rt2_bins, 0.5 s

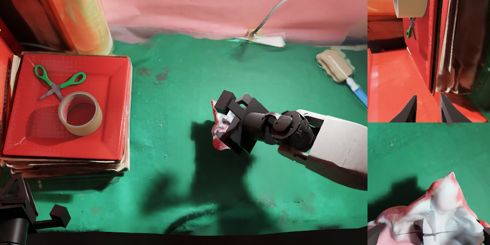R 483 -59 62, 40 52 -75, 84 -53 8, 75. L 337 380 125, 92 9 -39, -39 0 -92, 26. Camera 166 49 946, 34 -1 -94, -3 -100 0

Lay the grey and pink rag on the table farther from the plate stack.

0 125 127 118 128 128 128 57 128 128 128 128 128 128 183
